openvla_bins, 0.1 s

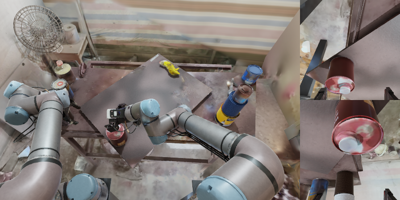R -212 101 923, -72 22 65, -27 78 -56, 87. L -372 81 929, 63 41 66, -8 -82 57, 87. Camera 1061, 3 -57 -82

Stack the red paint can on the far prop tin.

131 130 128 128 129 128 255 130 129 128 128 128 129 255
